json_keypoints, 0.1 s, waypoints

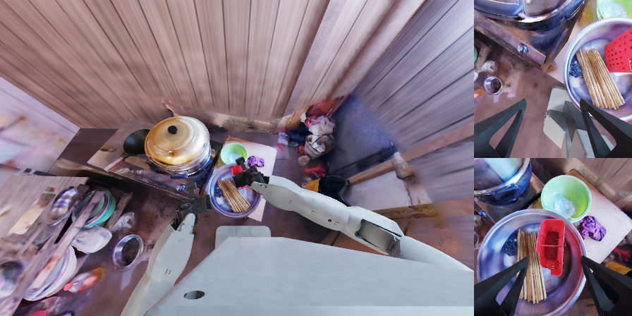R 428 27 194, 47 24 -85, 47 -88 1, 89. L 278 251 207, 38 9 -92, 23 -97 -1, 89. Base. Head 0 62. Camera 161 59 895, 47 0 -88, 0 -100 0
{"right": {"points": [372.2, -1.5, 296.1, 402.5, 74.7, 193.0, 453.8, -21.3, 194.6]}, "left": {"points": [232.1, 239.3, 317.8, 290.2, 197.5, 207.1, 265.5, 303.8, 207.8]}, "base": [0.0, 0.0, 0.000], "head": [0.000, 1.080]}

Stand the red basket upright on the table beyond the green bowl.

{"right": {"points": [376.7, 3.4, 288.0, 410.4, 78.6, 185.3, 457.2, -19.6, 186.3]}, "left": {"points": [232.2, 238.9, 318.1, 291.1, 197.6, 207.6, 266.2, 303.9, 208.6]}, "base": [-1.1, 0.1, 0.000], "head": [0.000, 1.071]}
